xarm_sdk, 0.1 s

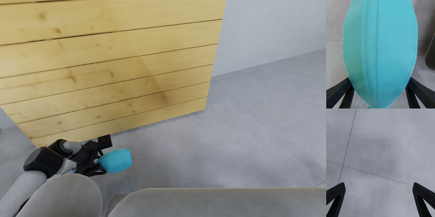R 260 -682 68, 18 -22 -96, -78 -62 0, 89. L 341 289 144, 8 -43 -90, -93 -36 9, 65. Base. Camera 64 62 732, 70 -1 -71, -1 -100 0
right.set_servo_cartesian([259.8, -682.3, 68.5, 180.0, -16.5, -51.5])
right.set_gripper_position(839)
left.set_servo_cartesian([341.3, 288.6, 144.4, 174.5, -25.1, -66.4])
left.set_gripper_position(612)
base.move(0.0, 0.0, 0.0)

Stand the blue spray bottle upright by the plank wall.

right.set_servo_cartesian([259.8, -682.2, 68.5, 180.0, -16.5, -51.5])
left.set_servo_cartesian([351.2, 269.1, 140.3, 174.8, -22.2, -68.8])
left.set_gripper_position(542)
base.move(-0.2, 0.0, 0.0)
